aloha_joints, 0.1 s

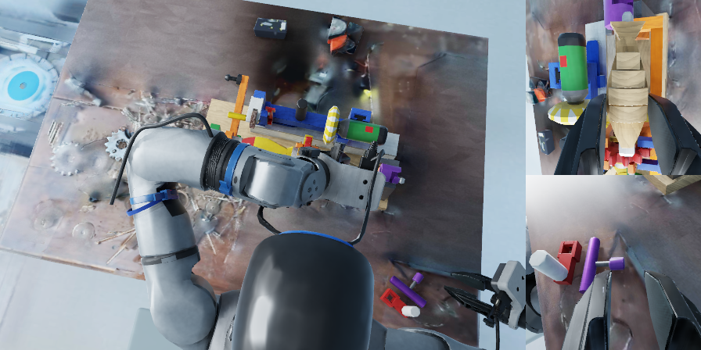R joints 2 -92 60 15 81 -51 69, 135 -250 53, 29 82 -48, 89 -42 -18, 23. L joints -113 45 -66 -28 -93 77 7, 247 -31 176, 43 -43 -79, -87 5 -49, 27. Camera -1 41 859, 31 6 -95, 19 -98 0
[-1.973, 0.779, -1.147, -0.484, -1.616, 1.353, 0.127, 0.33, 0.034, -1.607, 1.054, 0.258, 1.412, -0.895, 1.203, 0.29]

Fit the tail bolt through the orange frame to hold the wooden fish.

[-2.029, 0.732, -1.197, -0.435, -1.638, 1.379, 0.161, 0.16, 0.100, -1.642, 1.095, 0.211, 1.402, -0.913, 1.151, 0.29]
